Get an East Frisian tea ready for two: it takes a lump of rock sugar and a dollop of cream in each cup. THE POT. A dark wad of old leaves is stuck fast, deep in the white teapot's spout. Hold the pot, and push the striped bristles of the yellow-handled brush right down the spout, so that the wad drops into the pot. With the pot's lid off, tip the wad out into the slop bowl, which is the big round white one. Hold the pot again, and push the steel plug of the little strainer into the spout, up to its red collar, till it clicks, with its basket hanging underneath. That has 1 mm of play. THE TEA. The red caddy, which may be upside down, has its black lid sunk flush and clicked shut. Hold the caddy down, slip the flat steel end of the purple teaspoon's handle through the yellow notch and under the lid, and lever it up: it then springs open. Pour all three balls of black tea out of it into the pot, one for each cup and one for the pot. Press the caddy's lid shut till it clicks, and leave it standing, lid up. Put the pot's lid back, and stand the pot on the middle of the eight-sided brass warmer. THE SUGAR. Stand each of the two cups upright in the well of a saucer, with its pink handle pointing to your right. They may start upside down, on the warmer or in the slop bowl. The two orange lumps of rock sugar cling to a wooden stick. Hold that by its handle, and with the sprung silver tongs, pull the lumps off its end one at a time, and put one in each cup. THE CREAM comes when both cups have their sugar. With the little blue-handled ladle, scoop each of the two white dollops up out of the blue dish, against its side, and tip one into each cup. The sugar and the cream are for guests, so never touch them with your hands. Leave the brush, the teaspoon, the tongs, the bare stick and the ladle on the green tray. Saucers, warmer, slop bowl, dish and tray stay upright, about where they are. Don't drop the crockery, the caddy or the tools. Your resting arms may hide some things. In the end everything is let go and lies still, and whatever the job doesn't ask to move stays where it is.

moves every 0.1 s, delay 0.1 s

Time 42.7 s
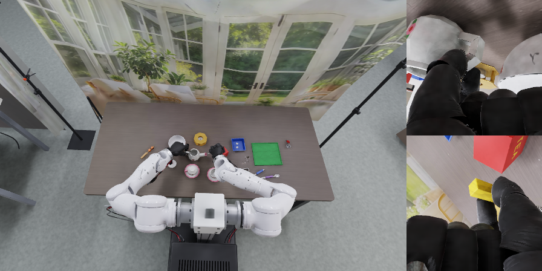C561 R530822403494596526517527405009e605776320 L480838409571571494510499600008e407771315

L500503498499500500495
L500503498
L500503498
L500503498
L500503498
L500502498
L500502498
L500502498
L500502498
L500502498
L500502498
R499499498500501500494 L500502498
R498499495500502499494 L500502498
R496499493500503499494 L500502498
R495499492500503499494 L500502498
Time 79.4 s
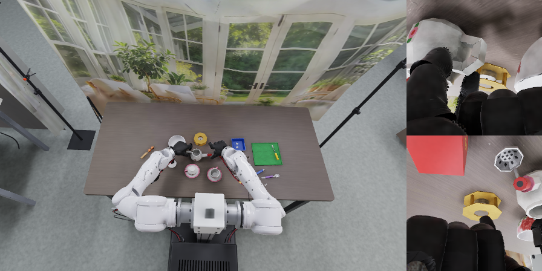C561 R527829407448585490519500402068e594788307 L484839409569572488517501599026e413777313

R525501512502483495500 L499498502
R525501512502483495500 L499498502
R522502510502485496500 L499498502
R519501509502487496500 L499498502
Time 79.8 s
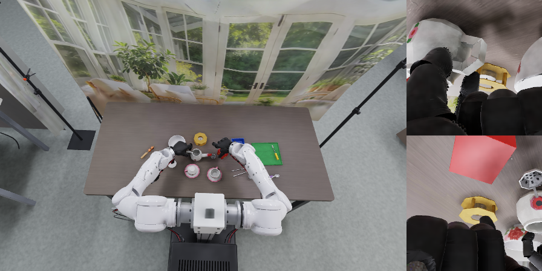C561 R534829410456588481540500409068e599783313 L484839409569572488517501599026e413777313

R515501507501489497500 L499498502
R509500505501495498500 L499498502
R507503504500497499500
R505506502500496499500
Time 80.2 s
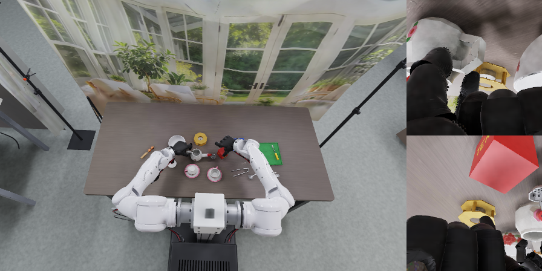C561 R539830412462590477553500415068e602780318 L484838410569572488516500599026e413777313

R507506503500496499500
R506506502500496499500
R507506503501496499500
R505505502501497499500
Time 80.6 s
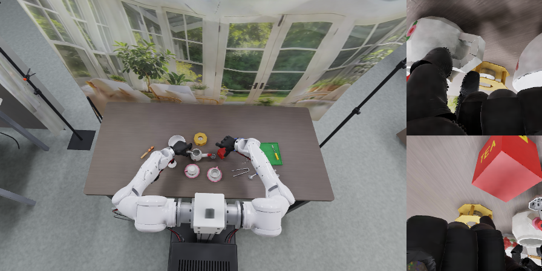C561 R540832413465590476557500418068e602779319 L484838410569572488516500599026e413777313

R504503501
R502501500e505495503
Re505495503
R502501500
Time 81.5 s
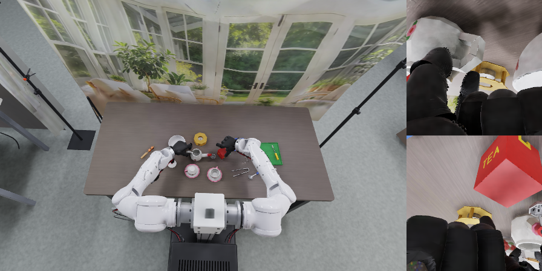C561 R542834413466591476559501419068e603777321 L484838410569572488516500599026e413777313

R500516499
R499513499
R499511499
R499509499
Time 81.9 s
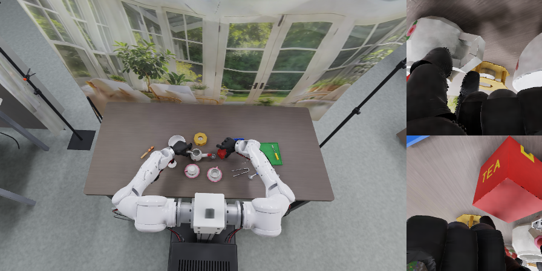C561 R542839413466591476559500419068e602778321 L484838410569572488516500599026e413777313

R499508499e501497504
R499508500e501496505
R501508500
R501506500
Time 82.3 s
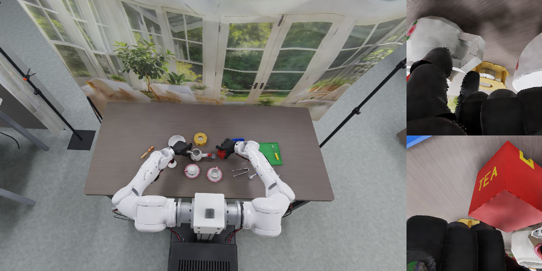C561 R542842413465591475559500419068e602777322 L484838410569572488516500599026e413777313

R500503500499500500460
R499501500499500500460
R499500500500500500460
R499501499500500500460
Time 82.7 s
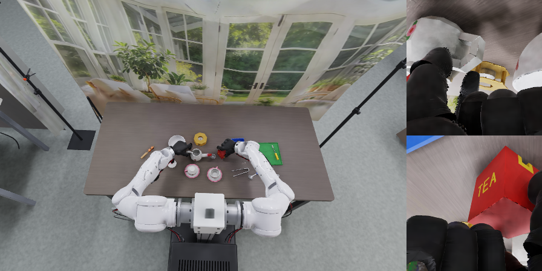C561 R542843413465590475559500419047e601777323 L484838410569572488516500599026e413777313

R499501499500500500460
hold
hold
hold
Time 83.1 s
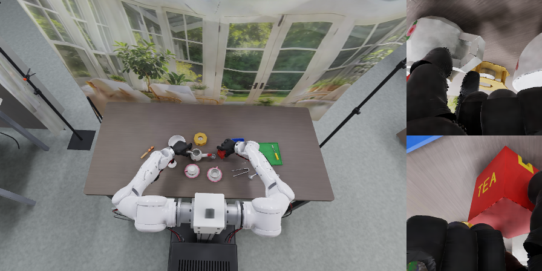C561 R542843413465590475558500419047e601777322 L484838410569572488516500599026e413777313

hold
hold
hold
hold
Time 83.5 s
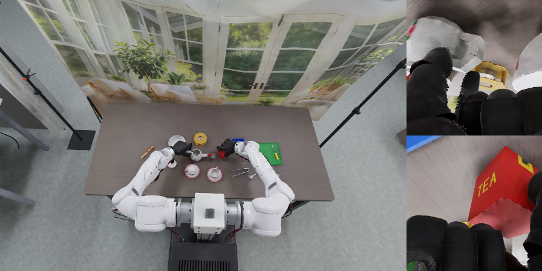C561 R542843413465590475558500419047e601777322 L484838410569572488516500599026e413777313

hold
hold
R500494500 L501491499
R500488500 L501482499
R501483501 L503475498500499495540
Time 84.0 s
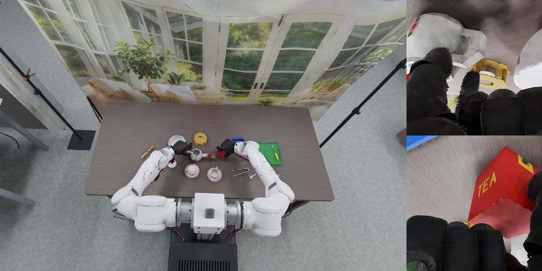C561 R541842413466590474559499419047e602777322 L484836410569572488516500599026e413777313

R502481503 L506474495500499490540
R499483500494502503490 L509474492500498485521
R496485499487505506490 L511473491500498483500
R494485501485506508490 L511473489500498482500
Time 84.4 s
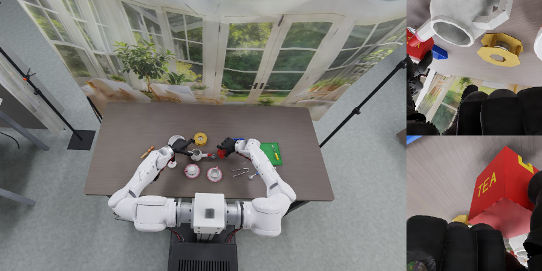C561 R541837411463587469557495418047e603776323 L487824408580559490514497599066e410776310

R494486501485506508490e496493513 L511472490500497482500
R495486501485506507490e497492513 L511473490500497482500
R497488501485506506490 L512472489501498481500
R495488501485506507490 L513472489500498481500
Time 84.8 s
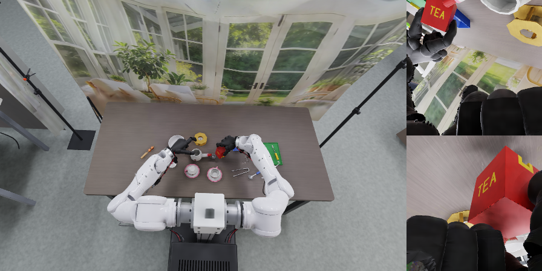C561 R538832409449571451551479416047e600775327 L492810404595532494508493599066e411778304

R495487501485506508490 L513472490500498481500
R495486501485506508490 L513471490500498481500
R495487501485507507490 L513472490500497481500
R494487500485507507490 L520483492500498486500
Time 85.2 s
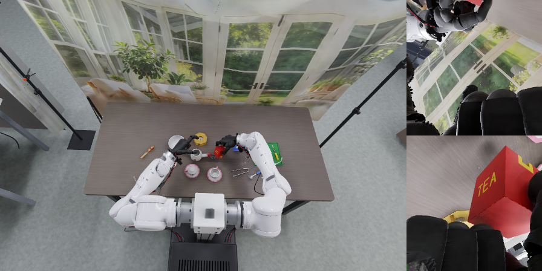C561 R536828408438552442546465419047e597774331 L497797401600505498502491600066e414781300

R494487500485506508490 L526494494500499490500
R495487500485506508490 L518500496500500495500
R495487500484506507490 L507503497
R495487500484506507490 L500503499
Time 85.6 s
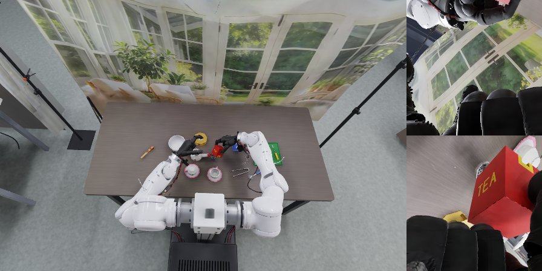C561 R533825406429533438545452424047e594773333 L503795399600496499501490600066e418784299

R494486500485507508490 L501503499
R494487500485507508490 L501503499
R495488499484506508490 L501502499
R494488499484506508490 L501502499
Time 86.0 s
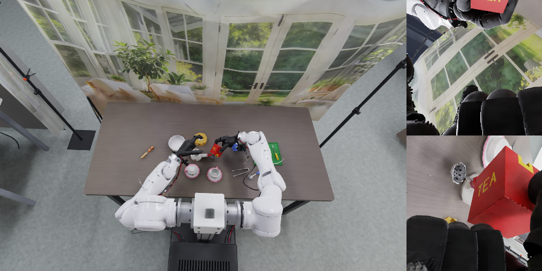C561 R531820405421510439544440433047e591773335 L503795399600496499501490600066e418784299

R494487500485506508490 L501502499
R494487499484506508490 L501502499
R495488498484506507490 L501502499
R495488498484506507490 L501502499
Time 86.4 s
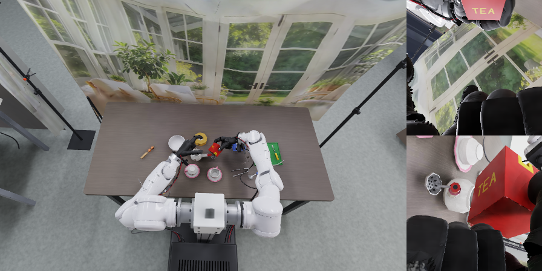C561 R528816403416485447546429447047e589774336 L503795399600496499501490600066e418784299

R494488498484506508490 L501502499
R494488497484507508490 L501502499
R494489497484507508490
R495489497485506508490
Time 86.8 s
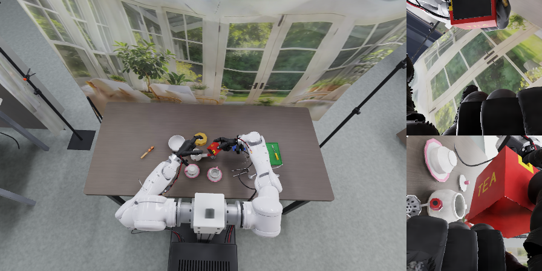C561 R526812402415467460549423459047e588776334 L503796399600496499501490600066e418784299

R495489497485506508490
R494488497484506508490
R494488497484506508490e505506489
R494488497485506508490e506506488
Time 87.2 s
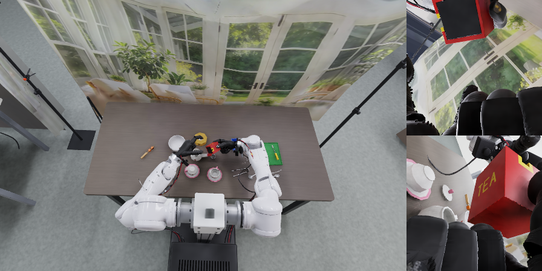C561 R523808401417450477555421473047e588779330 L503796399600496499501490600066e418784299

R496491495485505507490
R496491495486505507490
R497491497488505506490
R498492498490504505490
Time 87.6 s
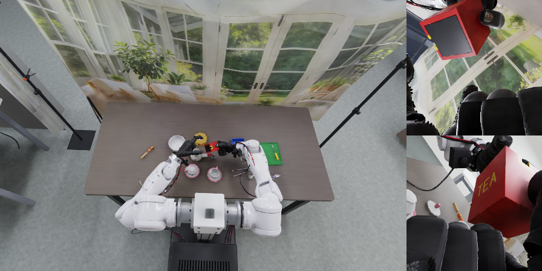C561 R520804399422438498562423487047e589783323 L503796399600496499501490600066e418784299

R498492499491504504490
R498492499491504505490
R497491498491503505490
R498494499494503504490
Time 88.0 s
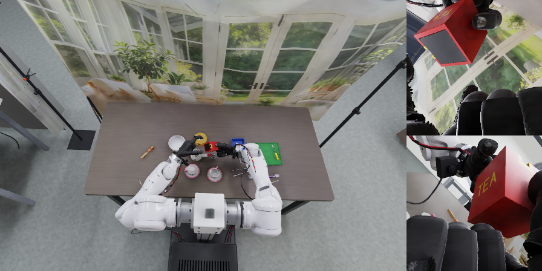C561 R519802398425434509566425494047e589785319 L503796399600496499501490600066e418784299

R499495500498501502490
R501497501
R501496502
R501497502
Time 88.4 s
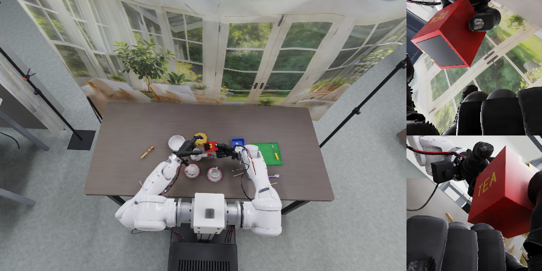C561 R519801397427433513567426496047e589786318 L503796399600496499501490600066e418784299

R501497502
R501497501
R501498501
R501498501
R501498502
R501498502
R501497501
R500497501
R500497501
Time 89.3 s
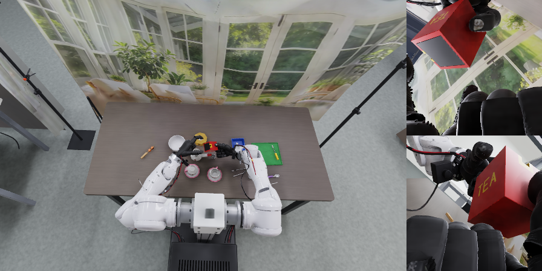C561 R519801397427433513567426496047e589786318 L503796399600496499501490600066e419785299

R501498501
R501498502
R501498502
R501498502
R501497501
R500497501
R500497501
R501498501
R501498501
R501498502
R501498502
R501498501
R500497501
R500497501
R501497501
R501498501
R501498502
R501498502 L507505499499500499500
R501498502 L512509499
R501497501 L510508499
R500497501 L508505501
